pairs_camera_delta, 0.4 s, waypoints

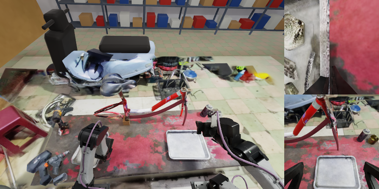R 354 157 679, -1 -25 97, 100 -1 1, 90. L -310 440 978, -38 24 90, 86 44 25, 2. Camera 1101, 3 -66 -75

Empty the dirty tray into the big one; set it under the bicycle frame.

R: position x=+0 y=+0 z=+0 | L: position x=-3 y=-17 z=-1 rotation rx=+3.6 ry=-1.9 rz=-0.3 grip=-2
